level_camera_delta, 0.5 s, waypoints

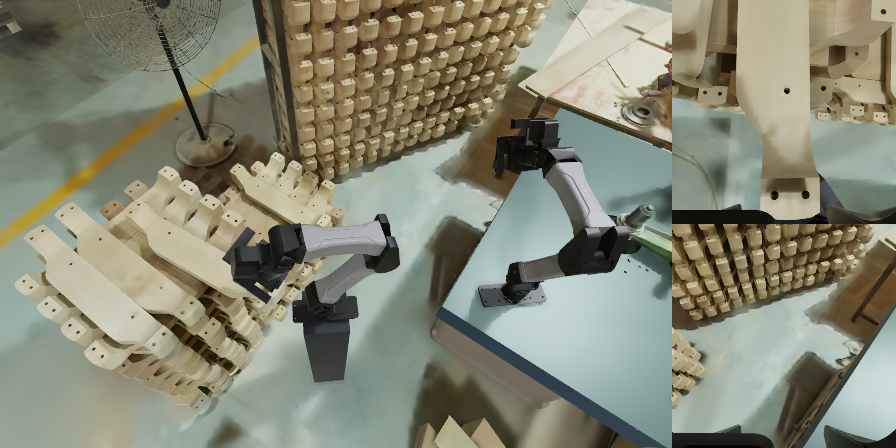R 536 876 775, -4 67 74, 100 -1 7, 74. L -160 906 391, -40 88 24, 48 -2 88, 74. Camera 1109, 1 84 54, 100 -1 0

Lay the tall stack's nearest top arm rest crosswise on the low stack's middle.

R500500500500500500500 L448526492542493508499
